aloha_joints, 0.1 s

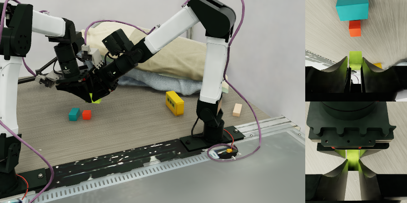R joints 46 88 48 2 -11 -8, 260 10 93, 40 70 -60, 87 -50 -1, 24. L joints -35 112 91 -67 11 -96, 270 32 86, -10 -16 -98, 87 -50 -1, 35. Camera -699 160 580, 83 -31 -47, -35 -94 0
[-0.619, 1.960, 1.580, -1.173, 0.191, -1.668, 0.40, 0.809, 1.529, 0.839, 0.039, -0.187, -0.139, 0.27]

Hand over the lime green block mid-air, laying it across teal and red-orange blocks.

[-0.621, 1.972, 1.568, -1.201, 0.203, -1.670, 0.14, 0.809, 1.524, 0.837, 0.039, -0.188, -0.138, 0.14]
